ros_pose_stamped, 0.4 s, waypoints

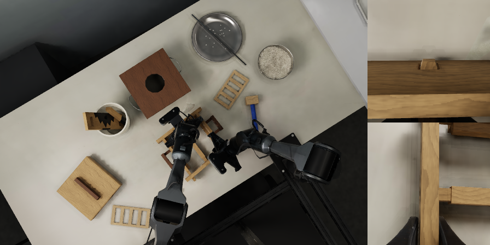R 184 -52 42, -1 47 -88, 99 13 6, 13. L 326 -2 21, 9 -2 -100, 11 -99 3, 16. Camera 247 52 1331, 8 -5 -100, -52 -86 0
right_pose: {position: {x: 0.1844, y: -0.0517, z: 0.0421}, orientation: {x: -0.635, y: -0.733, z: -0.182, w: 0.163}}
right_gripper: {position: 0.0132}
left_pose: {position: {x: 0.3261, y: -0.0021, z: 0.0213}, orientation: {x: 0.997, y: 0.058, z: 0.043, w: 0.012}}
left_gripper: {position: 0.0157}

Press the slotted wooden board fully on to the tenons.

right_pose: {position: {x: 0.1981, y: -0.0504, z: 0.0432}, orientation: {x: -0.636, y: -0.732, z: -0.181, w: 0.163}}
right_gripper: {position: 0.0126}
left_gripper: {position: 0.0002}
